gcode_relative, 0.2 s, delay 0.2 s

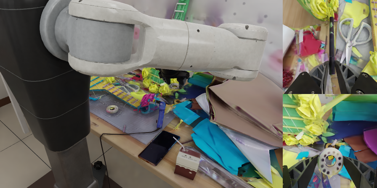R 452 -102 118, 42 -1 -91, 3 -100 2, 53. L 512 266 62, 3 -40 -91, -100 -6 -1, 12. Camera -249 -491 579, 65 53 -54, 63 -78 0

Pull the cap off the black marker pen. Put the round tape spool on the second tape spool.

T1 G91 G1 X-39.0 Y36.3 Z-2.3 A0.3 B0.2 C13.0 S42.2
T2 G91 G1 X-27.1 Y0.6 Z18.3 A0.2 B-1.6 C-1.8 S0.0
